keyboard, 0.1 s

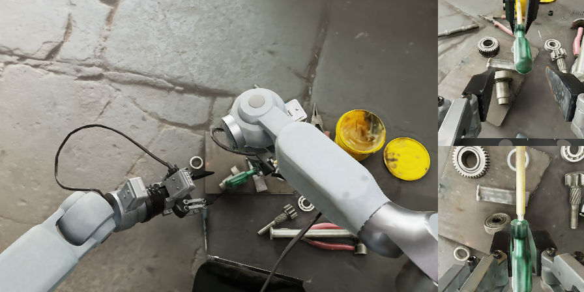R 85 1059 370, 6 100 4, 47 0 -88, 17. L -8 1036 329, 77 50 38, 45 0 -90, 50. Camera 1187, 0 93 37, 100 0 0

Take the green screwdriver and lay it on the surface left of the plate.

R> a1 f1 s1 e1 x17 L> x1
